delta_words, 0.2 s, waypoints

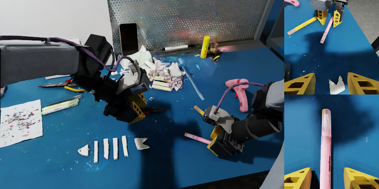R 207 566 394, -54 80 25, 42 1 91, 35. L -3 441 407, 80 60 -9, -11 -1 -99, 35. Camera 579, 0 69 73, 100 0 0

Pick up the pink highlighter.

R tipnear 1 close 1 L left 1 tipnear 1 close 1
